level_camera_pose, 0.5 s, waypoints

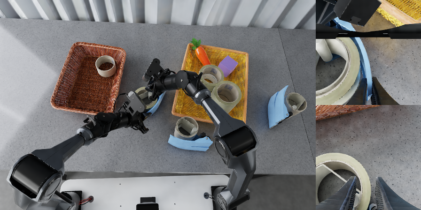R -2 794 432, -57 77 28, 44 0 90, 22. L -9 825 322, 63 63 45, 59 -3 -80, 5. Camera 868, 4 92 40, 100 -4 0
R500699358443577528544500590022 L498706331563563545559497420005

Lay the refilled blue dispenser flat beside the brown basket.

R501696359443577528543500590019 L498706331563563545559497420000
